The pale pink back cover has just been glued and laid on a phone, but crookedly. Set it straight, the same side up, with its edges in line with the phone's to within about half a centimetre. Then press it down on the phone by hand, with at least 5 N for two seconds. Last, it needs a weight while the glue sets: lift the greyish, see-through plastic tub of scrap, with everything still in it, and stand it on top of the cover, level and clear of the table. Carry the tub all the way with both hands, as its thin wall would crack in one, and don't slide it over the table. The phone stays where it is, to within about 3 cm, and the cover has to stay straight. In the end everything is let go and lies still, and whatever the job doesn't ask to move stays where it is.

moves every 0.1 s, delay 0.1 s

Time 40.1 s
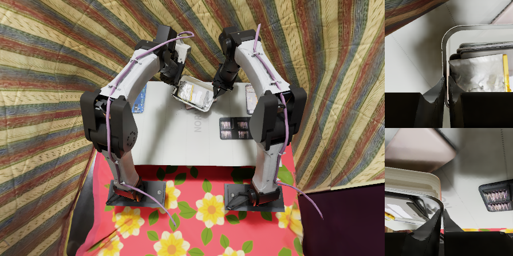C572 R521659335482598498590516459003 L481660349526592530588490454004

R515527509496494494498 L510521494491489500497
R515527507495495493498 L510521494491491500497
R515527505494496493498 L510521493491491500497
R513526503494497493498 L508521492491492500497
R512527502494497493498 L508521491491492500497
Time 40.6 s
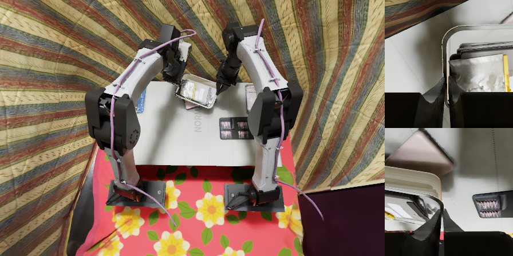C572 R524659340481598498592517465003 L483660351525592532591489460004

R512528503495497493498 L508522492491492500497
R512529503495498493498 L508522492492492500497
R512528501494498493498 L508522491492493500497
R510527499494499493498 L506521490491494500497
R509527497494500493498 L506521489491495500497
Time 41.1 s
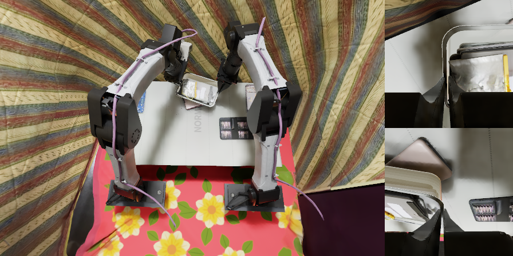C572 R525660342481598498593517469003 L484661352524591533592489463004

R509527496494500493498 L506520489491495500497
R509526496493500493498 L505520489491495500497
R508526494493500494498 L504518489492495500497
R506523496494501495498 L503512491494496500497
R505515497496502495498 L502504494497497499497
